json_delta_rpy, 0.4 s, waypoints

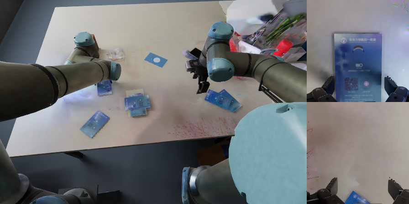R 474 -276 121, 0 1 -100, 100 0 0, 87. L 619 226 6, 0 0 -100, -12 99 0, 87. Camera 54 1 760, 47 -7 -88, -10 -99 2

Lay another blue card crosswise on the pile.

{"right": {"position": {"x": -25.6, "y": -112.3, "z": -45.1}, "rotation": {"roll": -0.5, "pitch": -0.1, "yaw": -28.2}}, "left": {"position": {"x": 1.1, "y": -1.1, "z": -3.8}, "rotation": {"roll": 0.0, "pitch": -0.3, "yaw": 0.0}, "grip": 0.89}}
